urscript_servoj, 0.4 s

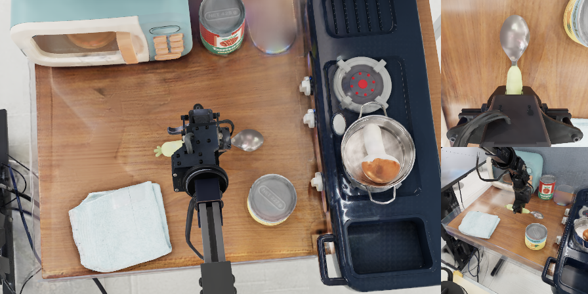R joints 3 20 18 0 43 88, 352 17 49, 15 1 -99, -99 -6 -15, 21. Camera 151 2 992, 20 -1 -98, -6 -100 0
servoj([0.0457, 0.3455, 0.3061, 0.0042, 0.7499, 1.5298])
rq_move(161)

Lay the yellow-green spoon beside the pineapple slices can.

servoj([0.0258, 0.4064, 0.3119, 0.0113, 0.6965, 1.5206])
rq_move(255)
